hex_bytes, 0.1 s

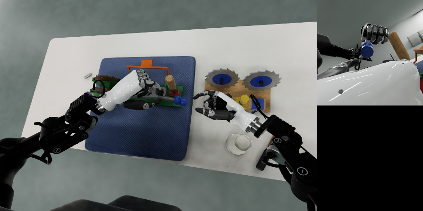R 1 550 147, -91 -41 12, -9 46 88, 40, tips -36 116 223, -29 171 204, -40 120 159, -60 125 150, -80 130 142. L -95 495 155, 92 24 -30, 39 -57 72, 11, tips 36 131 220, 33 159 207, 41 123 159, 61 128 151, 82 135 145. Camera 745, -20 95 25, 98 20 0

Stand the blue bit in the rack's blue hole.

80080080080080080087780080080080080080080080080080080080080080080080D80080E7E37E5807FFF800800800800800800800800800800800800800800800
